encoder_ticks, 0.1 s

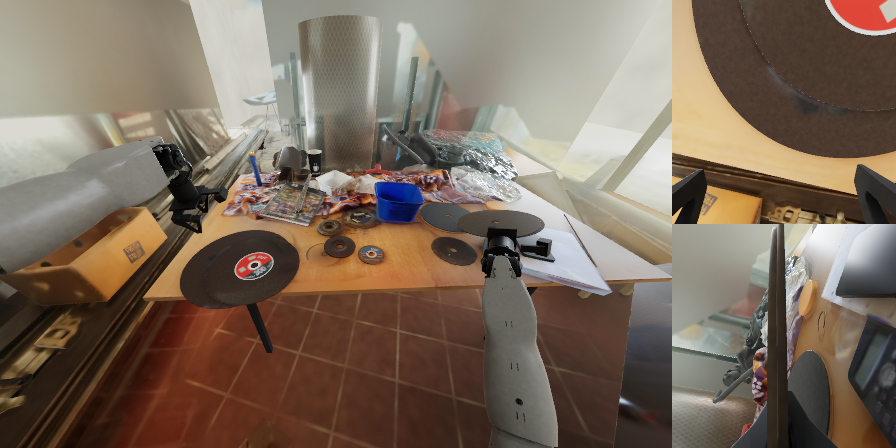R joints -15 -3 -14 101 -65 7 -36, 697 -465 107, 82 -56 -8, -24 -22 -95, 6. L joints 93 61 -90 -73 -1 22 83, 703 479 159, 17 3 -99, -97 -17 -17, 90. Torso joints -520. Base. Camera 154 58 532, 81 1 -58, 0 -100 -1
1877,2015,1887,3200,1311,2126,1642,6,3106,2742,1026,1216,2038,2300,2995,90,-520,0,0,2048

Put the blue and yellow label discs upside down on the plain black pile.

1814,2017,1864,3136,1254,2092,1606,0,3106,2742,1026,1216,2038,2300,2995,89,-520,0,0,2048
